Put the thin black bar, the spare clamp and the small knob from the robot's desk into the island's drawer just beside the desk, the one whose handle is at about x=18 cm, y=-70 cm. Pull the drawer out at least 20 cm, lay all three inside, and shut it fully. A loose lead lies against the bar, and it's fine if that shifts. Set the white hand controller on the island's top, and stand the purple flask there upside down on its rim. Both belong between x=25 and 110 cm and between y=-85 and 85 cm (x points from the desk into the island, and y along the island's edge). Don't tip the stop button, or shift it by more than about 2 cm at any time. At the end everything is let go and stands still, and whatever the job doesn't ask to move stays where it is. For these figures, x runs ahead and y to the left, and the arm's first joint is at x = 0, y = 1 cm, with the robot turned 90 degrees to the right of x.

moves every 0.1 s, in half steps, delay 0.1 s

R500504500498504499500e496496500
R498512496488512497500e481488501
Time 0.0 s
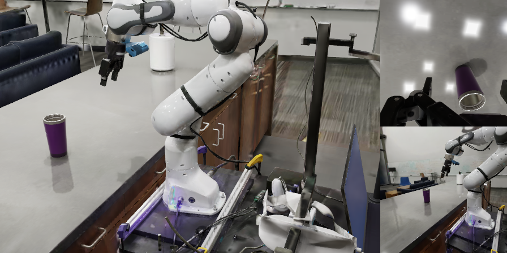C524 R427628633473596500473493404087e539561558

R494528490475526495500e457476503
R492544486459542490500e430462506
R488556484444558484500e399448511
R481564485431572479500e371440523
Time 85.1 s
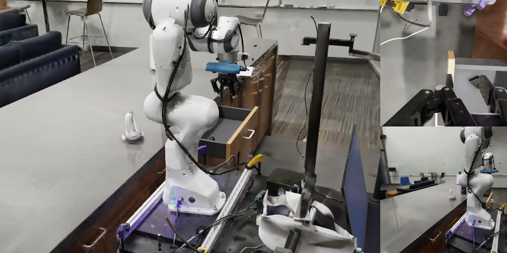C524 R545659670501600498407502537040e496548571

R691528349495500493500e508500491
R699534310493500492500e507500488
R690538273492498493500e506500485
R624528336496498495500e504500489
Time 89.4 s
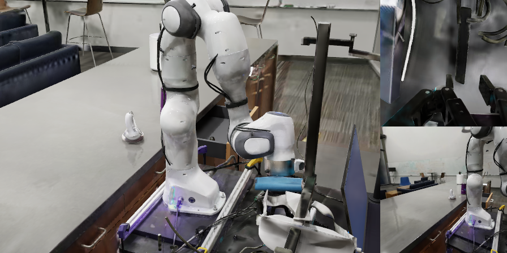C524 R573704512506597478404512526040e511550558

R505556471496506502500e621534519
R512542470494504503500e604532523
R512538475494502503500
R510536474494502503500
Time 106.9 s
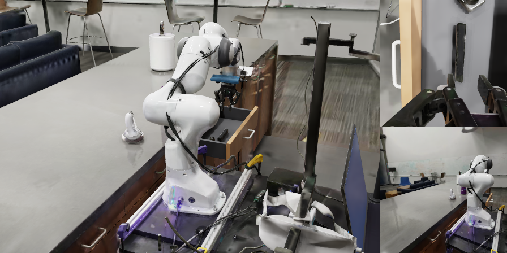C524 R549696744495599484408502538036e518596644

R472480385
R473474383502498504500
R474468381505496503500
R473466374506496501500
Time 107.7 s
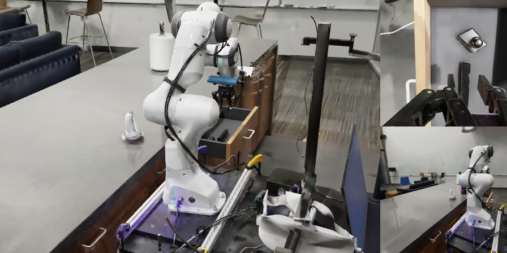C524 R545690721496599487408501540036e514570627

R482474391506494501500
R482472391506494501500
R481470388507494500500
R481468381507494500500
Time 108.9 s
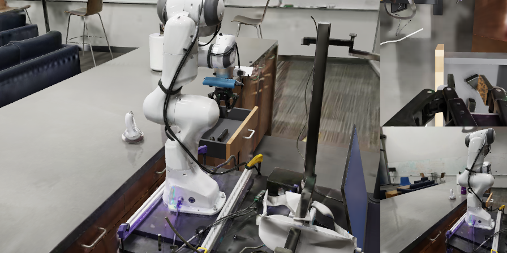C524 R540679685499600494408501540036e504551594

R487476398507496500500
R490478409507496500500
R492482422508494498500
R494486434507494500500
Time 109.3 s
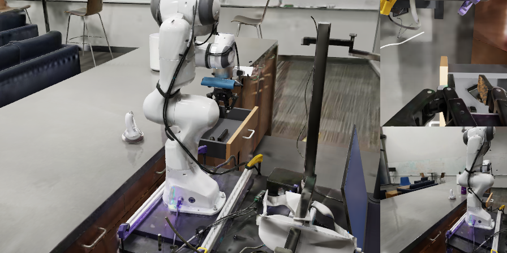C524 R538676674499600496408501540036e500548583

R493492443507494500500
R497494450505494499500
R498496455505496499500
R499496458504496500500
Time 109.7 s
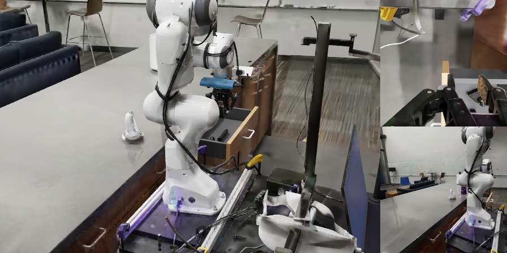C524 R537674669500600498408501539036e498548576

R499496458504496500500
R501496459504494500500
R499498465503494499500
R501500470503494499500
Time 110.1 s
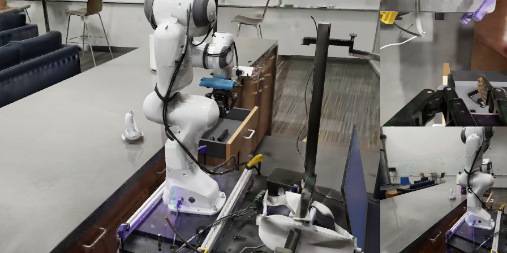C524 R537673666500600499408500540036e496548572

R501502475
R502504476
R501504478
R503504479
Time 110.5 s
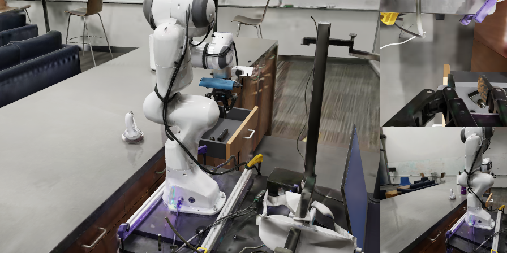C524 R537673666500600499408501539036e496548571

R503504479
R503502479
R503502479
R503502479
R503504479
R503504479
R501502482
R501502487
R503502488
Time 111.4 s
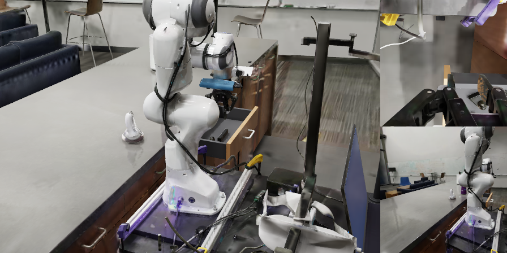C524 R537673664500600499408501539036e496548570

R502502489
R502502489
R502502489
R502502489
R502502489
R502502489
R501500491
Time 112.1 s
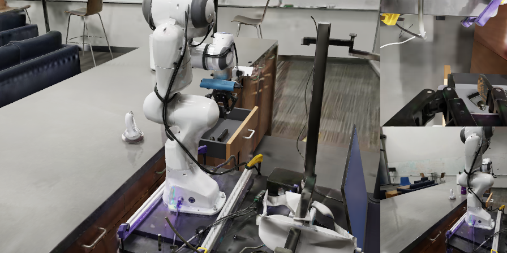C524 R537673664500600499407500538036e495548570

R499500495
hold
hold
hold
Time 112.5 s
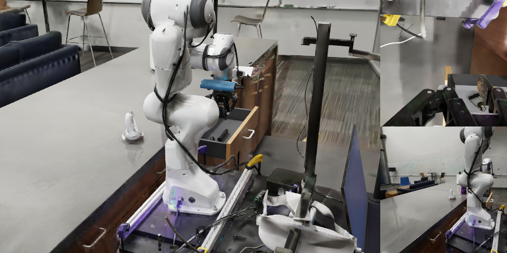C524 R537673663500600500407500537036e495548568

hold
R513500494499506502500e503500502
R557502466498518503500e506500501
R616506419494538506500e513500498
R674510353491560508500e518500492
R709516281486578513500e522500485
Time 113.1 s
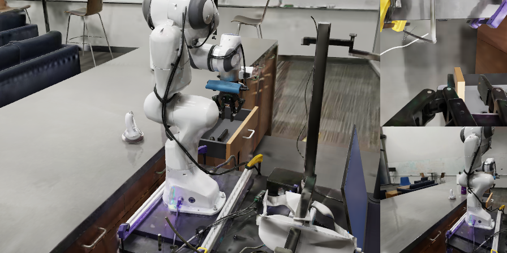C524 R547674657499600500412499547036e495548568

R650514323487558511500e518500489
R636516278487568515500e515502486
R612522225485582519500e512502479
R578518280487566515500e511502485
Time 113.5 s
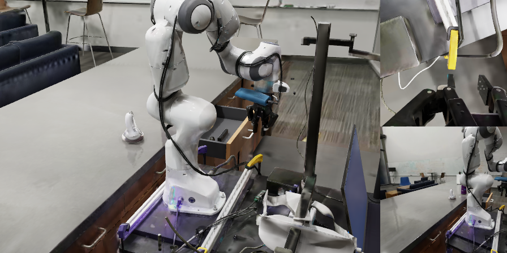C524 R574676624493600497434498575036e497548564

R556522225486578520500e507502479
R510526190488588525500e502504476
R496520258488570521500e503502483
R457522233489578524500e498504480
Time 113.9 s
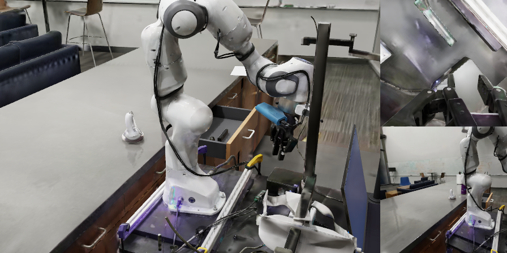C524 R582680581482598498470496595036e496549560

R412522235491582527500e491504479
R424514302492564523500e498502487
R398514303493566524500e494502487
R383510327495562525500e492502491
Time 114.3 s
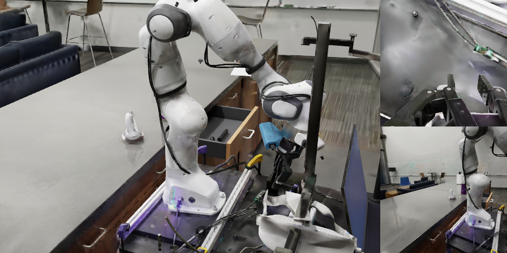C524 R571684544474596506507495600036e493550556

R377510344495560525500e493502492
R399504382495548520500e497502494
R441498429494530515500e505500499
R477492464493514512500
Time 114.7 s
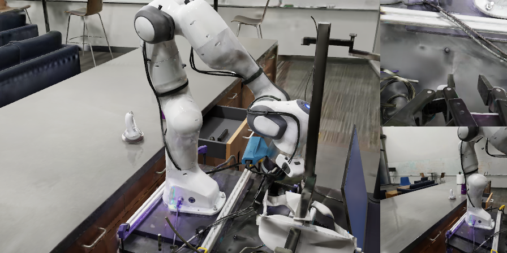C524 R554687524469594515533495594036e489550554

R495490481494506510500
R499490486494504510500
R499490486494504510500
R500490484494504510500
R500490484494504510500
R500490484494504510500
R500490484494504510500
R500490484494504510500
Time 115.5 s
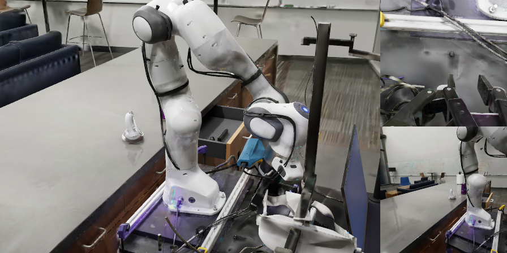C524 R552687522469594516535496593036e489550554

R501492487492504509500
R502494489494504506500
R500498493495502504500
R498500496
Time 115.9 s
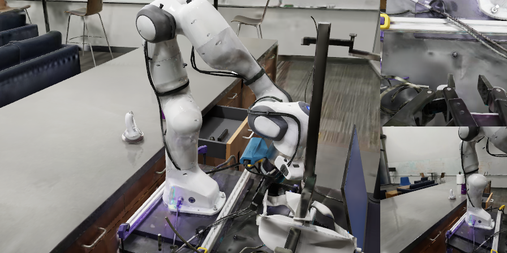C524 R552686521466593515537499593036e491550555

hold
hold
hold
hold
hold
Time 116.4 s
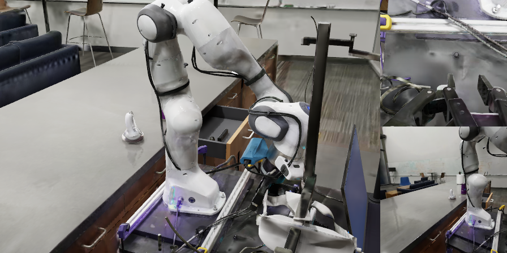C524 R552686520465593514537500593036e492550555

hold
hold
R491526508496500502500
R481554512491500504500
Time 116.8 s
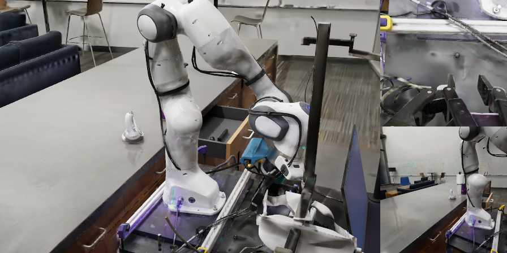C524 R552686520465593513537501593036e492550555

R480554514492500502500
R477574517489500503500
R474586517486500504500
R471594518484500504500
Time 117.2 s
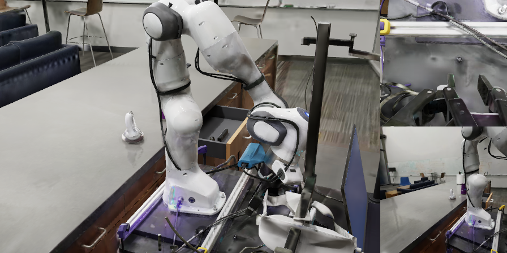C524 R549693522462592510537506593036e497550556

R467600518484500504500
R465600517484500504500
R469584510486500504500
R475566507492502502500
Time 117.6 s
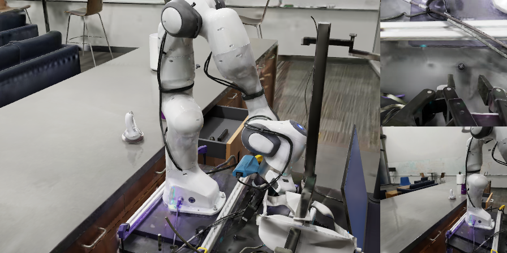C524 R545705525460592502536514592036e509550559

R484550504
R487542502497502498500
R488538505
R487536506
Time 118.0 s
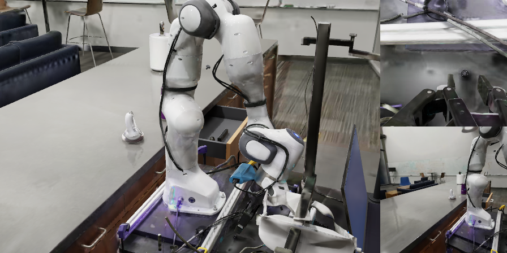C524 R543711525458591499537518591036e520552562

R487536506
R485536505
R485536503
R481536501
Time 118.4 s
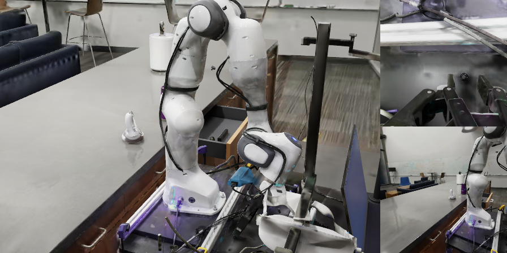C524 R542715525458591498537520591036e525553564

R484530500
R487522499505500496500
R491516499505500496464
R496512500506500494464
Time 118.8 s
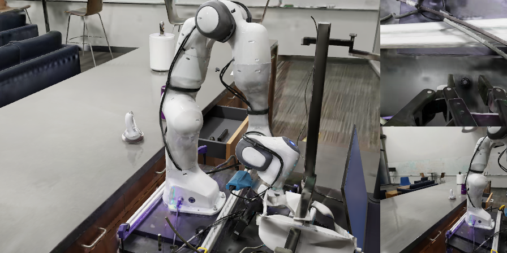C524 R540718525457590497537520591035e530555565

R497510501504500493467
R498508499504500493476
R497508498504500493485
R496508500504500493489
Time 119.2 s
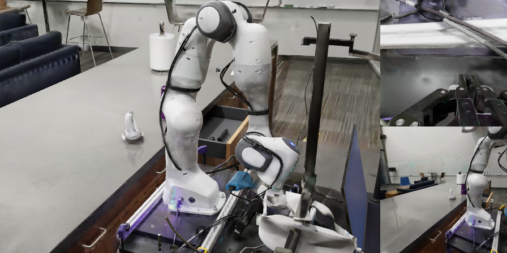C524 R540718525457590498537520591011e530555565

R496508500506500494489
R496508500505500496489
R496508500505500496490
R496508500505500496490
R496508500505500496490
R496508500505500496490
R496472500503500495490
R496436500
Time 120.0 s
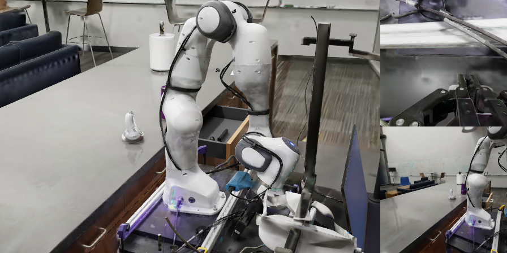C524 R540718525457590498537519591011e528555565

R498390503503500495490
R506354517507504492490
R515348527510506487490
R523352529511508481490e192526418
